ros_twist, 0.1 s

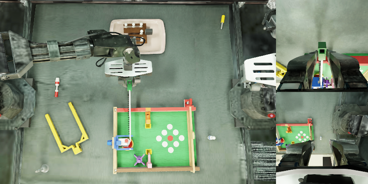R 0 -297 337, -1 0 -100, 0 -100 0, 35. L 58 13 76, -28 -2 -96, 4 -100 2, 16. Camera -116 -4 858, 18 -2 -98, 0 -100 2

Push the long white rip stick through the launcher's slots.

right_twist: {linear: {x: 0.000, y: 0.000, z: 0.000}, angular: {x: 0.00, y: 0.00, z: 0.00}}
right_gripper: {position: 0.036}
left_twist: {linear: {x: -0.026, y: 0.000, z: 0.000}, angular: {x: 0.00, y: 0.00, z: 0.00}}
left_gripper: {position: 0.000}
